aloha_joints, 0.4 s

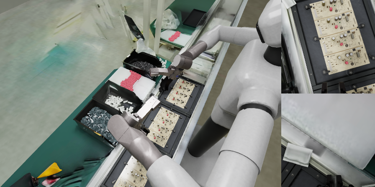R joints 60 35 -86 -107 113 46 -58, 389 -33 14, 30 21 -93, 57 -82 0, 7. L joints -112 81 125 -104 -27 0 -74, 323 292 115, -11 -44 -89, -97 24 0, 20. Camera 180 570 829, 30 -51 -81, -86 -51 0
[-1.953, 1.412, 2.182, -1.812, -0.477, -0.008, -1.291, 0.28, 1.043, 0.617, -1.499, -1.869, 1.965, 0.797, -1.011, 0.10]

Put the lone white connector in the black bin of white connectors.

[-1.953, 1.412, 2.182, -1.812, -0.477, -0.008, -1.291, 0.28, 1.087, 0.630, -1.469, -1.909, 2.046, 0.819, -1.059, 0.00]
